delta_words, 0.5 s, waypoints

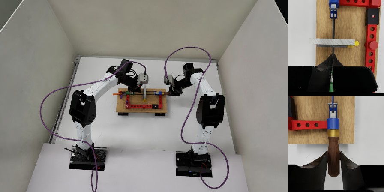R 168 885 493, -71 70 1, 2 1 100, 26. L -25 857 495, 74 68 0, 1 -1 -100, 2. Camera 984, 0 88 47, 100 0 0

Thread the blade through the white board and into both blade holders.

R right 0 close 12 L right 1 down 6 tipaway 1 close 2
